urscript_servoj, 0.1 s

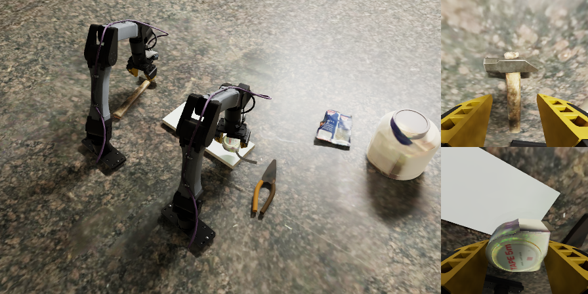R joints 16 105 77 -62 0 -11, 322 -139 78, 0 -1 -100, 45 -89 1, 70. L joints 26 118 93 -64 0 10, 353 402 65, 0 -1 -100, 28 -96 1, 64. Camera -401 -739 1172, 48 43 -77, 68 -74 0
servoj([0.2800, 1.8359, 1.3493, -1.0805, 0.0054, -0.1898]) # right
rq_move(62) # right
servoj([0.4563, 2.0681, 1.6188, -1.1210, 0.0072, 0.1720]) # left
rq_move(79) # left

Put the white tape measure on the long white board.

servoj([0.2812, 1.8429, 1.3323, -1.0545, -0.0030, -0.1909]) # right
rq_move(173) # right
servoj([0.4584, 2.0738, 1.5937, -1.0891, 0.0077, 0.1758]) # left
rq_move(80) # left
